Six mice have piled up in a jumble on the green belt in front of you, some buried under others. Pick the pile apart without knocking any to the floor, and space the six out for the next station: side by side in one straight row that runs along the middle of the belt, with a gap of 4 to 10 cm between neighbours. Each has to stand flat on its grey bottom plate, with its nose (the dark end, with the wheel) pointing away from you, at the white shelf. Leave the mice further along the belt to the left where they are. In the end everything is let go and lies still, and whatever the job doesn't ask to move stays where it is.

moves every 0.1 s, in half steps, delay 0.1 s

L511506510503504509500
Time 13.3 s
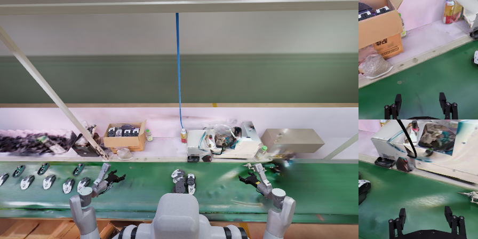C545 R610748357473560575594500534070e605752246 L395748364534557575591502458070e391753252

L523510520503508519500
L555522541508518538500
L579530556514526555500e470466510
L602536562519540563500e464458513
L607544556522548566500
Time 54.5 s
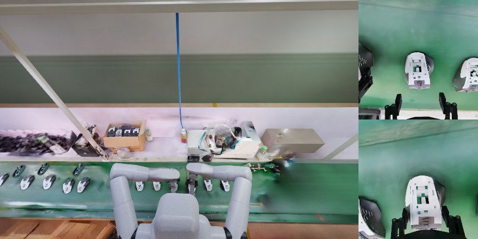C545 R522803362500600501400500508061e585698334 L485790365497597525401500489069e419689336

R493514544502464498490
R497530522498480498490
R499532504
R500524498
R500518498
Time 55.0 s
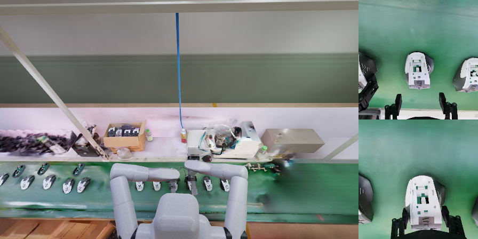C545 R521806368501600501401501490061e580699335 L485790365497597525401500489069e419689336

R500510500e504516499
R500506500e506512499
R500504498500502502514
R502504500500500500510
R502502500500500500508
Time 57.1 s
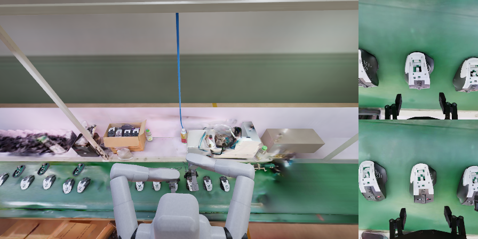C545 R521783368501600501401501490068e585688332 L485790365497597525401500489069e419689336

hold
hold
hold
hold
hold
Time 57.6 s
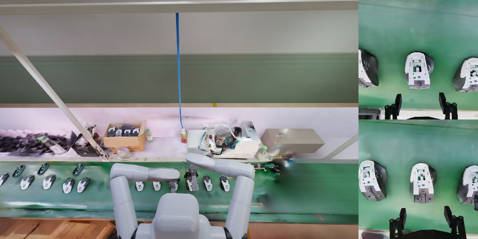C545 R521783368501600501401501490068e585687332 L485790365497597525401500489069e419689336

hold
hold
hold
hold
hold
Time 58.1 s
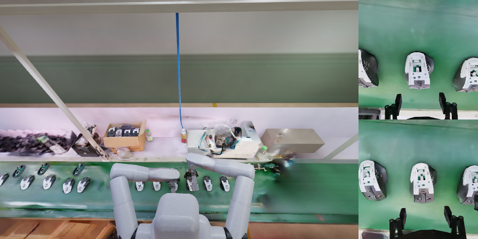C545 R521783368501600501401501490068e585687332 L485790365497597525401500489069e419689336

done
